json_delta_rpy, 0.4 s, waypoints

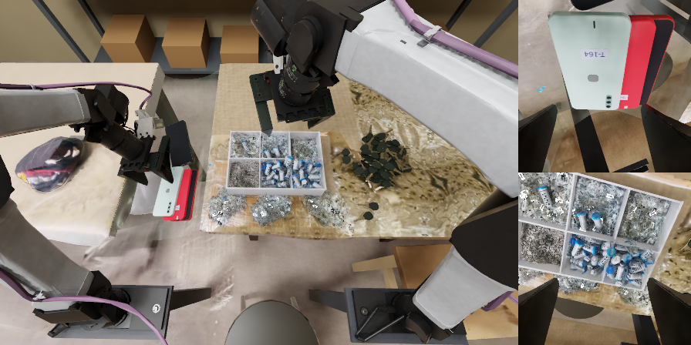R 346 -57 180, 36 8 -93, 24 -97 1, 86. L 300 279 7, -1 -32 -95, -6 -94 32, 83. Camera 50 -3 571, 43 1 -90, 1 -100 -1

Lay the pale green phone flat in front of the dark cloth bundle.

{"right": {"position": {"x": 0.8, "y": -12.8, "z": 17.9}, "rotation": {"roll": 0.5, "pitch": -2.3, "yaw": -2.7}, "grip": 1.00}, "left": {"position": {"x": -1.9, "y": -2.2, "z": -5.2}, "rotation": {"roll": -1.0, "pitch": 0.3, "yaw": -0.8}, "grip": 0.94}}
